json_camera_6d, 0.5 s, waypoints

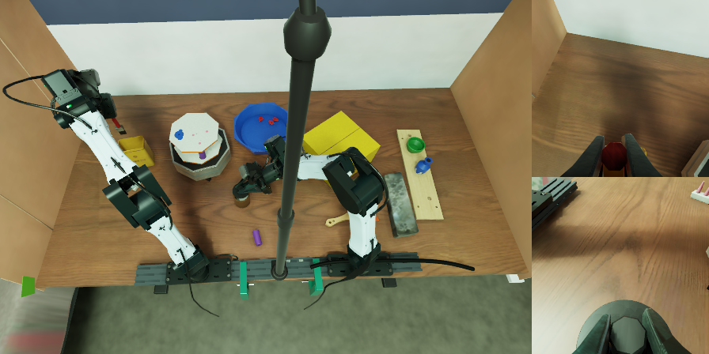R -82 38 992, -85 47 24, -33 -83 46, 19. L -476 -213 880, -19 -33 92, 97 -19 13, 12. Camera 992, 0 -47 -88
{"right": {"position": [-0.082, 0.038, 0.992], "rotation": [-0.418, -0.304, -0.856, -0.332, -0.826, 0.456], "gripper": 0.019}, "left": {"position": [-0.476, -0.213, 0.880], "rotation": [-0.134, -0.923, -0.361, 0.972, -0.193, 0.133], "gripper": 0.012}}

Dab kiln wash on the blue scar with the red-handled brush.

{"right": {"position": [-0.082, 0.038, 0.993], "rotation": [-0.418, -0.305, -0.855, -0.332, -0.825, 0.457], "gripper": 0.000}, "left": {"position": [-0.474, -0.202, 0.897], "rotation": [-0.146, -0.930, -0.337, 0.975, -0.193, 0.111], "gripper": 0.000}}
